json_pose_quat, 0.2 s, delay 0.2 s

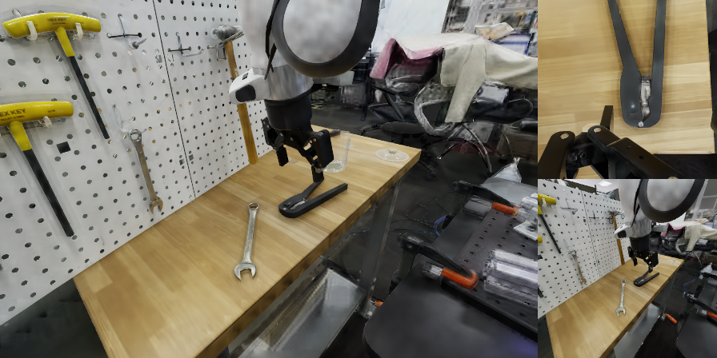R 415 178 99, 1 -26 -97, -100 -1 -1, 88. Camera 99 513 338, 68 -55 -49, -64 -77 -3
{"arm": {"position": [0.415, 0.178, 0.099], "rotation": [0.089, 0.704, -0.698, 0.097], "gripper": 0.088}}

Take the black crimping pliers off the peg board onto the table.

{"done": true}
